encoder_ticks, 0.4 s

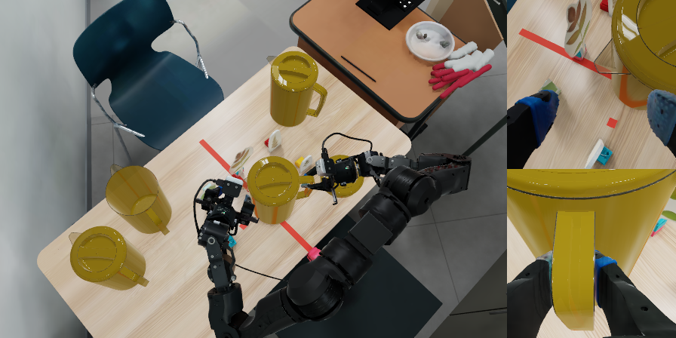R joints -28 55 -10 122 33 20 -10, 223 -87 221, 55 70 -46, 79 -61 2, 9. L joints -33 -53 22 110 -73 -31 67, 314 93 316, 38 -65 -66, -89 -45 -7, 59. Camera 24 312 1415, 26 -26 -93, -71 -71 0
1734,2676,1934,3431,2427,2270,1933,9,1677,1443,2293,3302,1221,1700,2805,59

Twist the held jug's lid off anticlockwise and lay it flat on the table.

1746,2652,1907,3404,2414,2273,1948,0,1514,1546,2445,3263,1149,1658,2901,58
